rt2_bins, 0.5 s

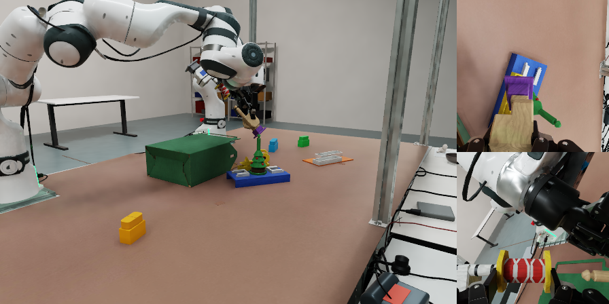R 375 110 338, -72 62 -30, 58 32 -75, 60. L 437 193 215, 48 -31 -82, 81 -20 55, 41. Camera 1120 -907 397, -57 79 -24, 81 58 0

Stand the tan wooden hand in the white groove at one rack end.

0 128 128 128 128 128 128 196 128 128 128 128 128 127 253
